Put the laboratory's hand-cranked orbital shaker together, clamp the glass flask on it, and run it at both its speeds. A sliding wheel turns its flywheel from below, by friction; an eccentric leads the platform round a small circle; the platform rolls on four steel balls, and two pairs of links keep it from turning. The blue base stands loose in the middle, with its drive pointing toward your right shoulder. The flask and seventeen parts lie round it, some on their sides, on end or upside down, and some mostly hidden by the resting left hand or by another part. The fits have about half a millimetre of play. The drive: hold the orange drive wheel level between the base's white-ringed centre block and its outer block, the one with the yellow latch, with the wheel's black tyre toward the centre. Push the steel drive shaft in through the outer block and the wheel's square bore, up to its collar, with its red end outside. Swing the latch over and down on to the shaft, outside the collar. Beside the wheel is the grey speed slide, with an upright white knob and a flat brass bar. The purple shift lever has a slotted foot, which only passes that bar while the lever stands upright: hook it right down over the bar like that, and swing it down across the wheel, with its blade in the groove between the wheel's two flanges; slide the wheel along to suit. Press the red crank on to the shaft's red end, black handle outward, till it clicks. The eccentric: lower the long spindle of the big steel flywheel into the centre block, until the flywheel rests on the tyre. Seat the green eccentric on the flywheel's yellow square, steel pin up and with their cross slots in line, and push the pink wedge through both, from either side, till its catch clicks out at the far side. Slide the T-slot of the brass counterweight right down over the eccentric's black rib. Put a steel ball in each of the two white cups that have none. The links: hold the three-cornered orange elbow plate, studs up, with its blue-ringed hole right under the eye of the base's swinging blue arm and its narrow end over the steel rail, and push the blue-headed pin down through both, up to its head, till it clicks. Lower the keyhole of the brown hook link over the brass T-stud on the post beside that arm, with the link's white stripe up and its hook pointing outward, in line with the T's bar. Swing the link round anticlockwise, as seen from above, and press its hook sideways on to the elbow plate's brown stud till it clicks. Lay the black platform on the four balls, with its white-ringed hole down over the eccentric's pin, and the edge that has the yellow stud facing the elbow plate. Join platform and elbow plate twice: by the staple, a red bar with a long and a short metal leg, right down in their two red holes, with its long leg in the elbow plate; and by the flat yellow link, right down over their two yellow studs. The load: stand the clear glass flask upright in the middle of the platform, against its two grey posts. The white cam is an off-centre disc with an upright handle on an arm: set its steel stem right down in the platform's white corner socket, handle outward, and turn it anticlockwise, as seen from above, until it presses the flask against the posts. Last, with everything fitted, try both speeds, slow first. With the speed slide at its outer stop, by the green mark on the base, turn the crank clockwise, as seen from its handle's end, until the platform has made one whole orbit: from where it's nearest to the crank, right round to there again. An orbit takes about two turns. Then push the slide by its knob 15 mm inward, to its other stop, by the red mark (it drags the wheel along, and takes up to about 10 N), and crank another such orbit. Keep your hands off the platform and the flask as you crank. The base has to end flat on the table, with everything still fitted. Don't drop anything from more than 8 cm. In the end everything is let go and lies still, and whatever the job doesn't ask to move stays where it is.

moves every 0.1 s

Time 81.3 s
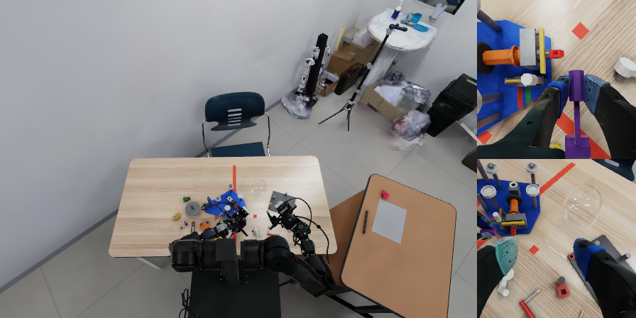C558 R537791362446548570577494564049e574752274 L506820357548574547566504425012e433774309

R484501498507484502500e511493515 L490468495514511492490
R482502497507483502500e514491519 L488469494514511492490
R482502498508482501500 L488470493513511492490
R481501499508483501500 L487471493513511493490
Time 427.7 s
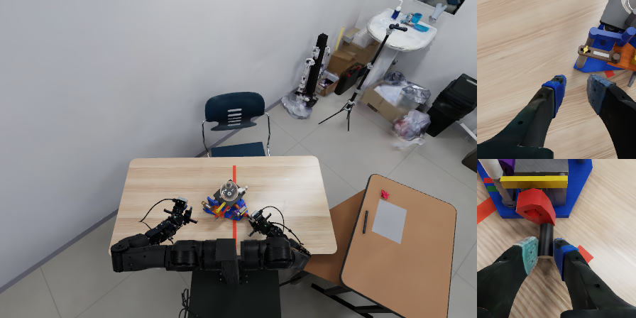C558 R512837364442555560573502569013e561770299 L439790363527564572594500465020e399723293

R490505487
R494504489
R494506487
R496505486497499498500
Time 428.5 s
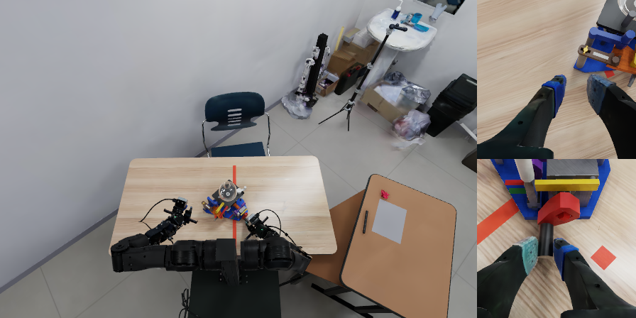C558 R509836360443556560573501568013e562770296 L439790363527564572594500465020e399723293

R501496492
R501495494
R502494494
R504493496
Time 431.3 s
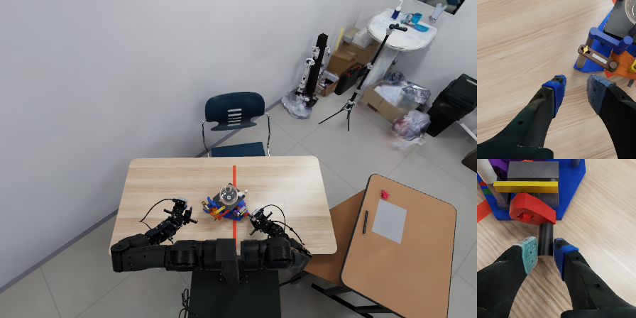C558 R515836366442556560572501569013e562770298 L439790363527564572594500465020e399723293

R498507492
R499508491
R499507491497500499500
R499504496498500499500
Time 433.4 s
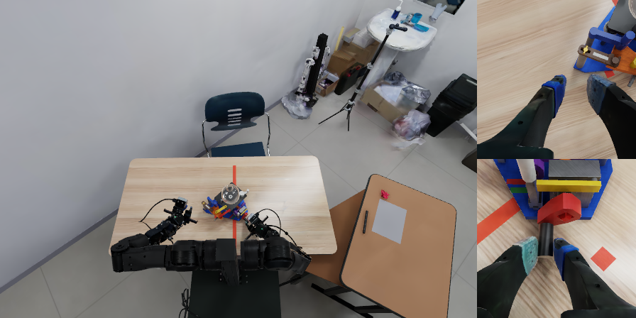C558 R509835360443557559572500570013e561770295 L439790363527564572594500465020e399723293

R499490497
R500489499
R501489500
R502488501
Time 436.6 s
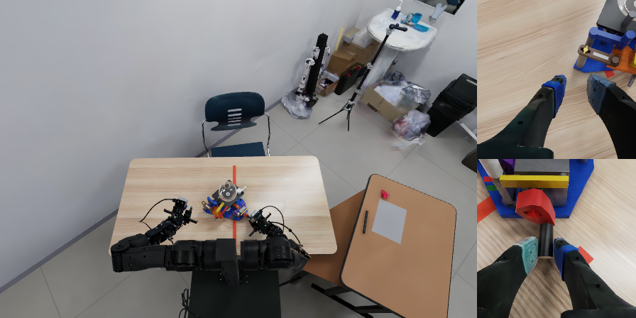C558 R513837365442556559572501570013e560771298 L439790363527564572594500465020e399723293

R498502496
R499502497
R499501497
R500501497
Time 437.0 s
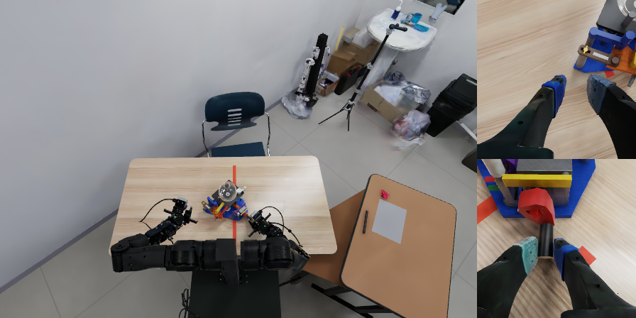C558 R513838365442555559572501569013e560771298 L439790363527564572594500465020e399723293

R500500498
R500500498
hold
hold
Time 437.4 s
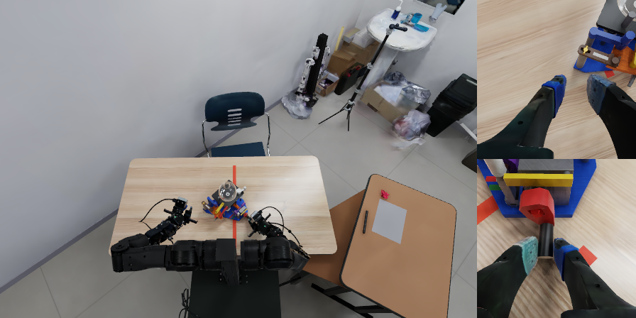C558 R512838364442555560572501569013e560771297 L439790363527564572594500465020e399723293

hold
hold
hold
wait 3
R497500498
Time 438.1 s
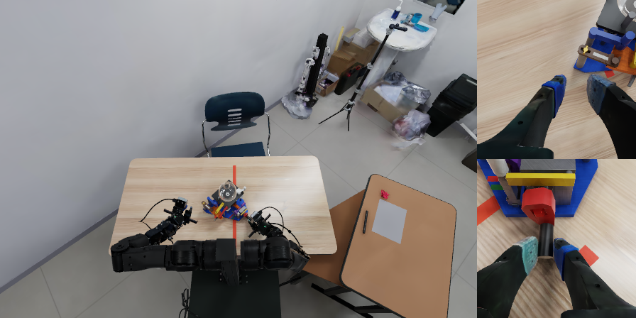C558 R512838364442555560572501569013e559771297 L439790363527564572594500465020e399723293

R494500497
R493501494
R492501492
R492500492499499499500
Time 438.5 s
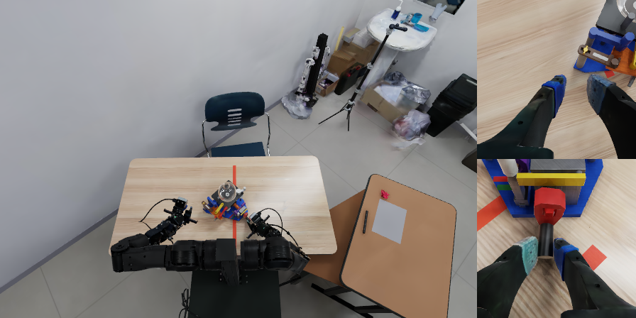C558 R511838362442555560573501569013e559771296 L439790363527564572594500465020e399723293

R494499492
R495496492
R496494493
R497493496499500500500
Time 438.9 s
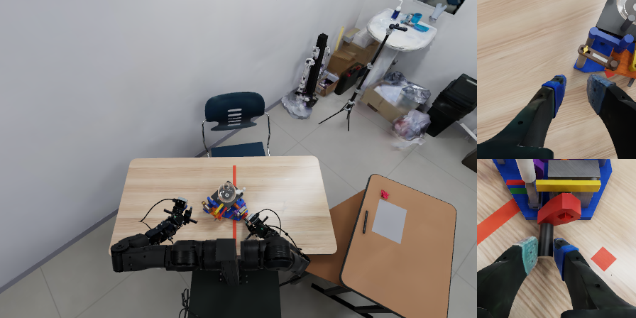C558 R509836360442556560572501569013e560771294 L439790363527564572594500465020e399723293

R498492498
R499491499
R500489500
R502489502
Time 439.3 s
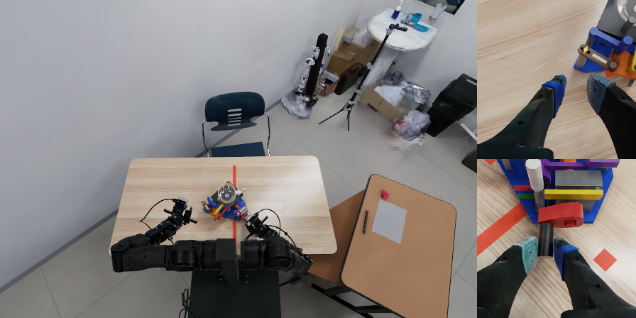C558 R508833359442557559572501569013e562770293 L439790363527564572594500465020e399723293

R502489502
R503489503
R503489503
R505488508
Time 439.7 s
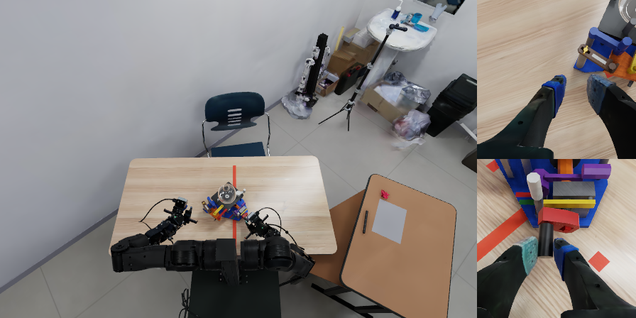C558 R509829360442557559572501570013e564768292 L439790363527564572594500465020e399723293

R506487513502500501500
R507489514
R508490514
R509493515
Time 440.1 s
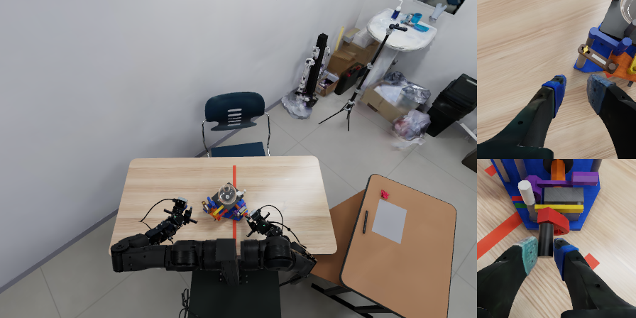C558 R510827362441557557571502571013e565767293 L439790363527564572594500465020e399723293

R510495515
R510497514
R511498516503502499500
R509500514503502499500
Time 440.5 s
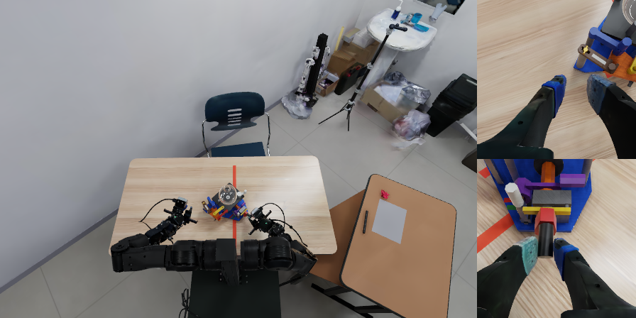C558 R513827365441556558571502571013e565767295 L439790363527564572594500465020e399723293

R506502512
R503505508501501501500
R502507507
R502507507
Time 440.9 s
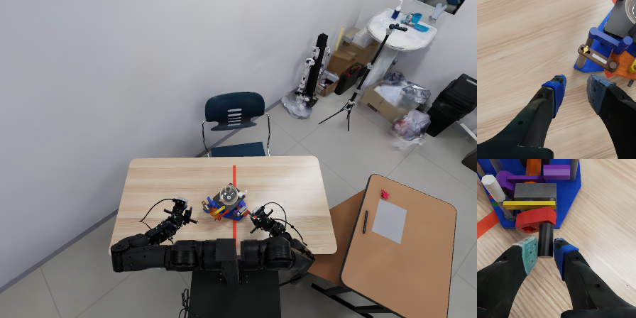C558 R515830367442556559572501569013e564768296 L439790363527564572594500465020e399723293

R501507506
R499507504
R498508503
R497508502
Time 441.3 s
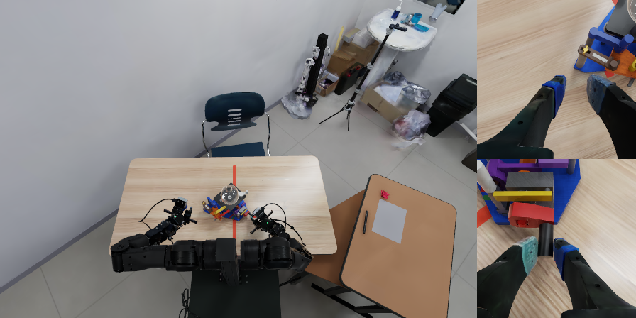C558 R515834367442556560572501569013e562769297 L439790363527564572594500465020e399723293

R496507501
R495507498500500499500
R495507496
R494506495
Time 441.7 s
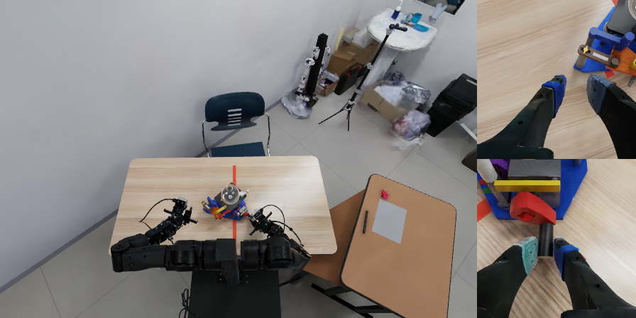C558 R514836366443556560572500569013e560770298 L439790363527564572594500465020e399723293

R495504495
R495504494499500501500
R495504494
R495504494
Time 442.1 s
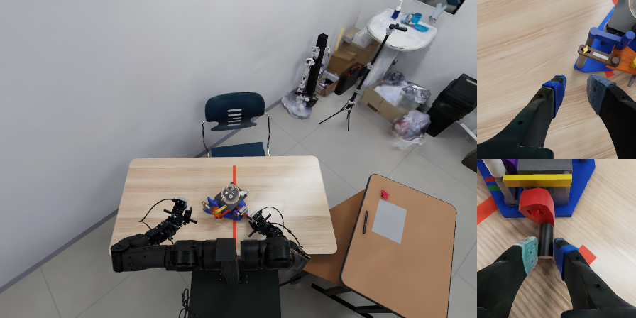C558 R512838364442556560573501569013e560771297 L439790363527564572594500465020e399723293

R496503495
R496502496
R497501497
R497501497
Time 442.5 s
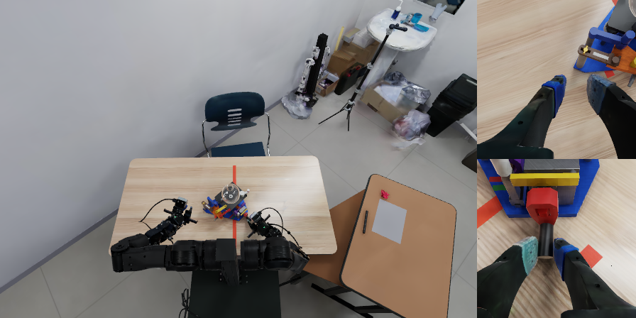C558 R512838363442555560573501568013e559771296 L439790363527564572594500465020e399723293

R499502498
R499502498
R498501498
R499501498
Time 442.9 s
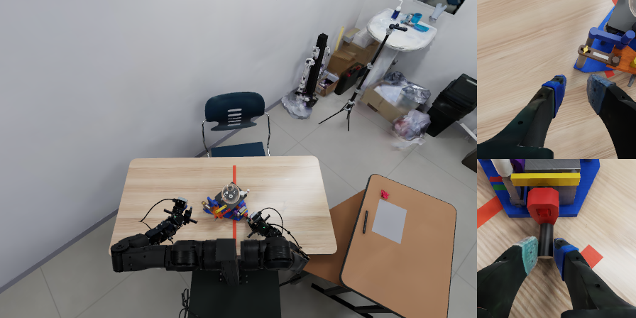C558 R512838363442555560573501569013e559771296 L439790363527564572594500465020e399723293

R499502498
hold
hold
hold
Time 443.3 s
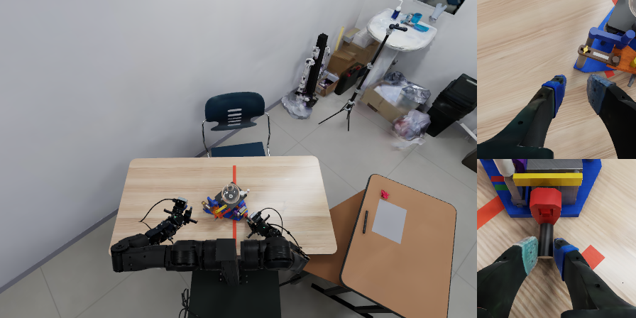C558 R511838363442555560573501569013e559771296 L439790363527564572594500465020e399724293

hold
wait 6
L514504497502502498479
L528509495504503497479
L538514491504505496491
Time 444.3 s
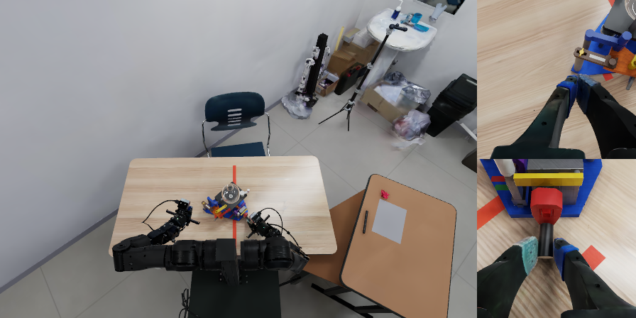C558 R511838363442555560573501569013e559771296 L443792363528561574593502464000e399727294

L531511492502504496500
L529511492502502496500
L532513491503502497500
L535514489502503496500
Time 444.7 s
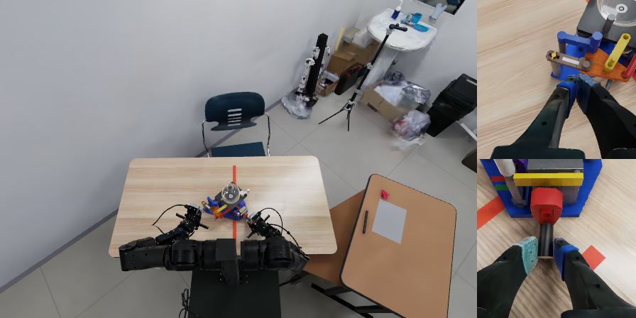C558 R511838363442555560573501569013e559771296 L454797360532557576592501461000e401738296

L535514490502502497500
L536515491502502498500
L538516490501503496500
L537516491502503496500
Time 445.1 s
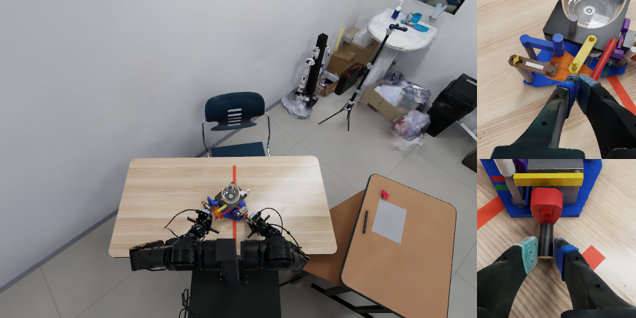C558 R511838363442555560573501569013e559771296 L467801357536552577591501458000e405750297

L537517492502502497500e522537494
L537517492502502497500e524537490
L536518493501501497500
L536520494501502497500
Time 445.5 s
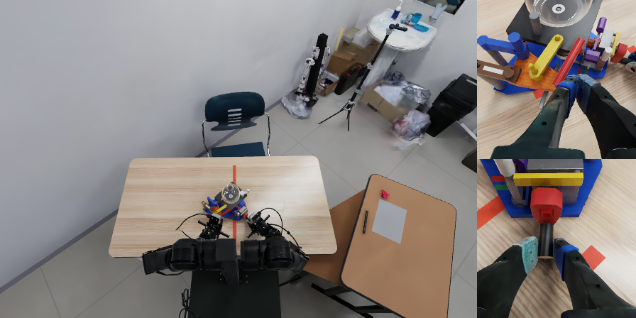C558 R511838363442555560573501569013e559771296 L480808355539549578590501455000e414763295

L536518497502502497500
L536519500503502497500e532527490
L534518503504502497500e534525489
L529520501502501497500
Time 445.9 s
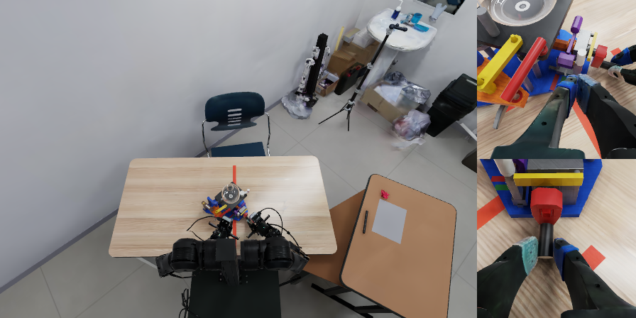C558 R511838363442555560573501569013e559771296 L492816356542545579588501453000e424772294

L521513499
L516509505
L513508510e517509499
L512507511501501499500e518508499
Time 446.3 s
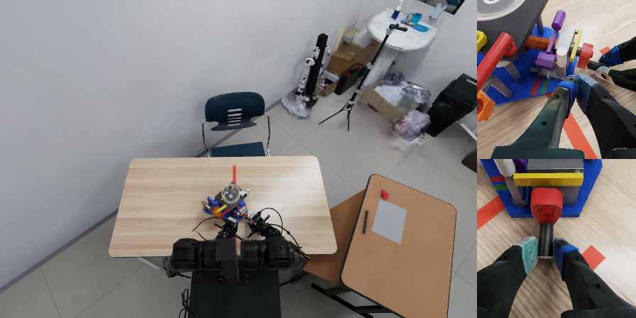C558 R511838363442555560573501569013e559771296 L497821357544544578587500451000e431776294

L509505510
L508506506
L507504506
L507502507502500499500
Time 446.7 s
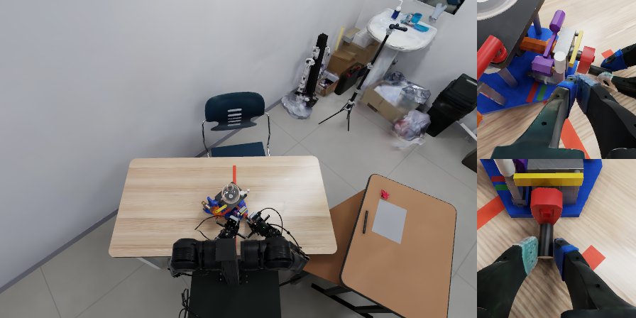C558 R511838363442555560573501569013e559771296 L500823359544544578587500451000e435777294

L507502507
L507502506
L506501506
L504499504
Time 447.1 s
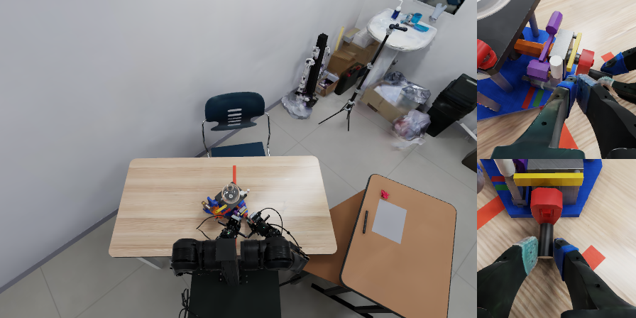C558 R511838363442555560573501569013e559771296 L501825361544544579587500451000e437778295

L502498503
L502498502
L502498502
L502498502
L501498502
hold
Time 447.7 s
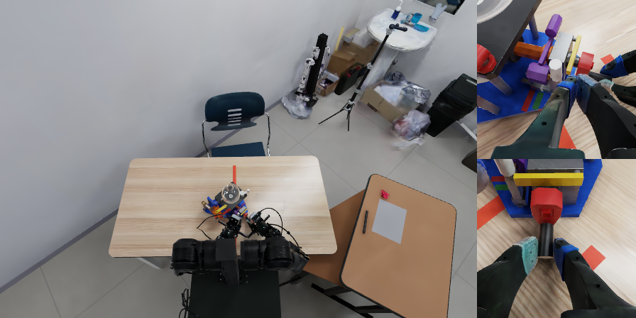C558 R511838363442555560573501569013e559771296 L502825361544543579587500451000e438778296

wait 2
L499499502501501499500
L497499505
L494501507
L492501507
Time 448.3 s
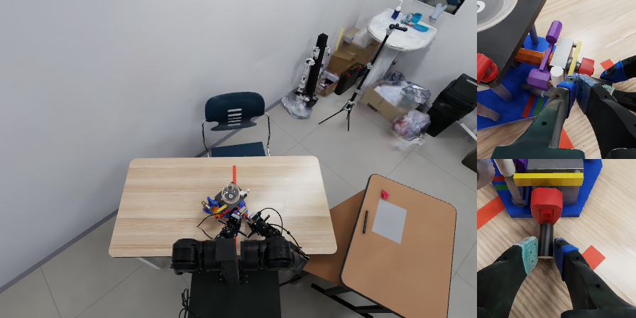C558 R511838363442555560573501569013e559771296 L502824363546541579587499450000e437778297

L492501506
L492501505
L491501506
L490501508
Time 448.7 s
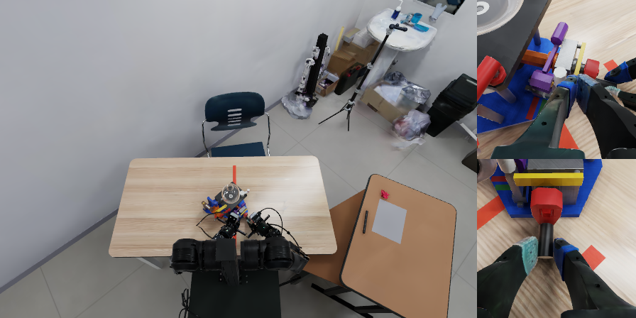C558 R511838363442555560573501569013e559771296 L501824364547542578586498449000e437778297

L490501507
L489501508
L487501510
L486501511502497501500
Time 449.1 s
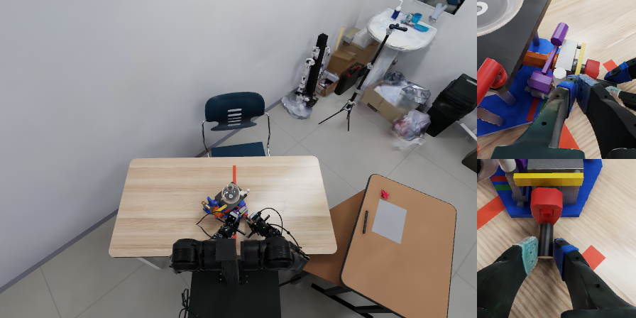C558 R511838363442555560573501569013e559771296 L501824364549541576585497447000e436777298

L484501513502496502500
L482501514501496502500
L481500515501496503500
L480500516502495503500
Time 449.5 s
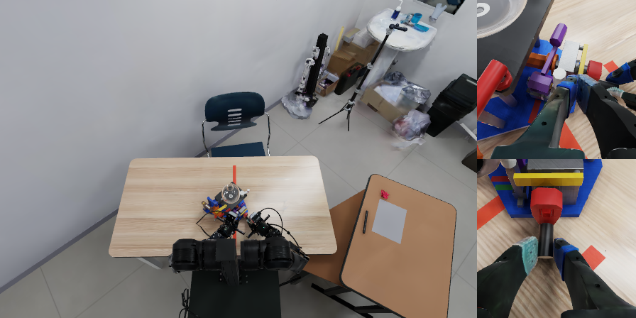C558 R511838363442555560573501569013e559771296 L500824365551541576584496446000e435777298

L479500517502495503500
L479500517502495503500
L477500518502494504500
L476500519502494504500
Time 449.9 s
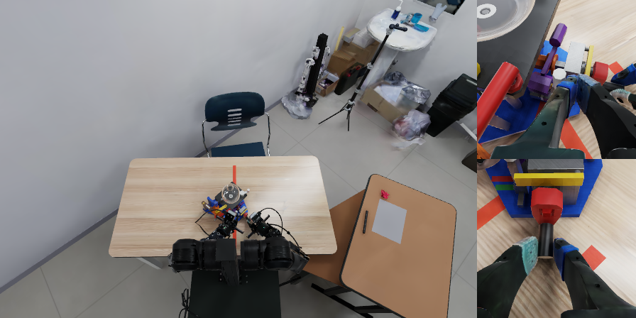C558 R511838363442555560572501569013e559771296 L499824366552541575584496445000e435777299

L477500518502494503500
L477500518502494504500
L500500500500500500500
hold
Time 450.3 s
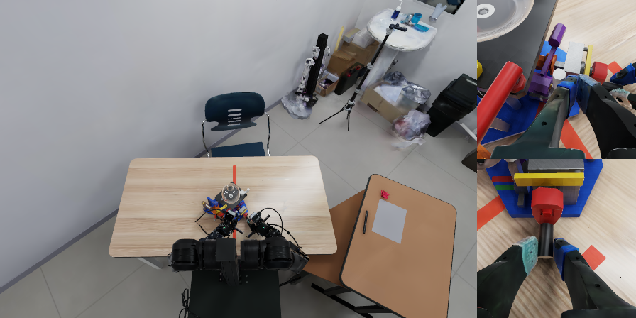C558 R511838363442555560572501569013e559771296 L499824366553541574583495444000e435777299

L498500501
L498501501
L495501504
L493501506
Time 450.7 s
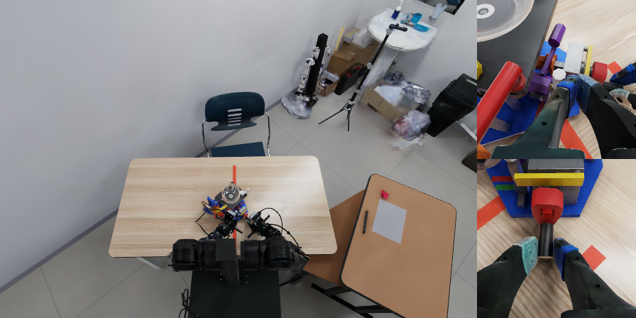C558 R511838363442555560572501569013e559771296 L499824366553541574583494444000e434777299

L493501505
L491500507
L489500509
L489500509
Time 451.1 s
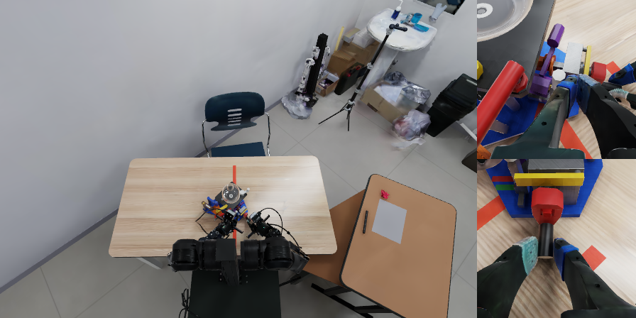C558 R511838363442555560572501569013e559771296 L499824366555541573582493443000e434777300

L489500509501498502500
L490500509501497502500
L489500509501497502500
L489500509501497502500
L489500509501497502500
L489500509501496502500
L489500509501496502500
L489500509501496502500
L487500511501496502500
L485500513501496502500
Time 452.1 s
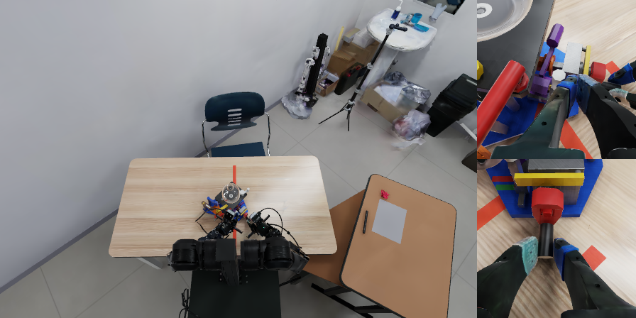C558 R511838363442555560572501569013e559771296 L499824366556541572581492442000e434776300

L485500513501496502500
L483500515502496503500
L481500517502496503500
L481500517502496503500
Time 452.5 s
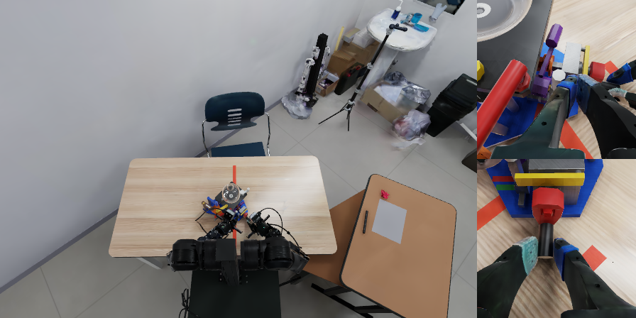C558 R511838363442555560572502569013e559771296 L499824366558540571580491440000e434776300

L500500500500500500500
hold
hold
L497501502
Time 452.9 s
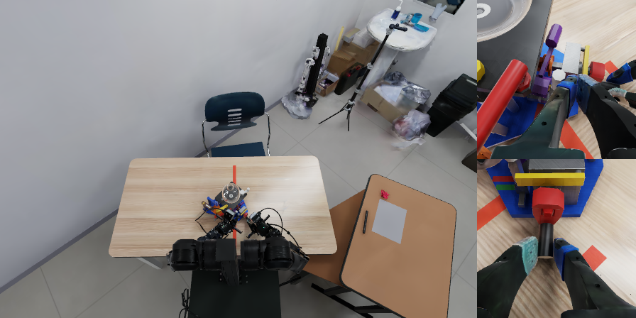C558 R511838363442555560572502569013e559771296 L499824366558540571580492440000e433776300

L497501502
L502502495499500500500
L506502490498500500500
L507502489
L503501495499502506500
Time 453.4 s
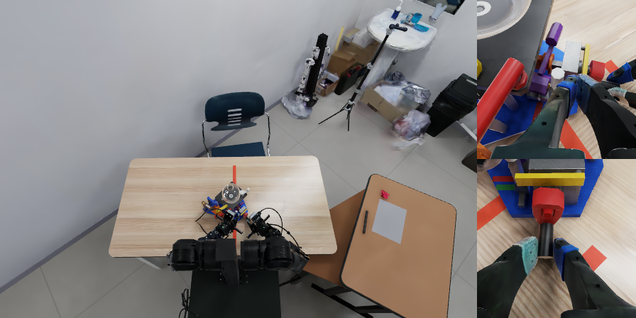C558 R511838363442555560572502569013e559771296 L499825366555542572581493442000e434776300

L500499500500503510500
L500496503501503510500
L498496504502502507500
L500498500500503510500
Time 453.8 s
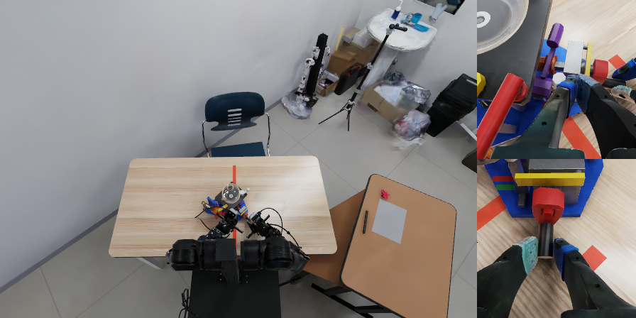C558 R511838363442555560572502569013e559771296 L499824366551549571580503440000e433776302

L500501498499503515500
L504497499500504515500
L507495498500505514500
L507496499500503508500
